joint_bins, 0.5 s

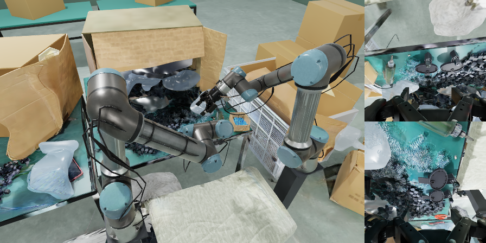R joints 103 -81 124 -153 -49 -61, 431 -57 170, 10 70 -71, -99 14 0, 88. L joints -6 -83 123 -127 -41 -90, 282 -6 171, 75 -5 -66, 11 99 4, 87. Camera -512 412 1005, 70 -27 -66, -36 -93 0

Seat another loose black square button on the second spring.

done
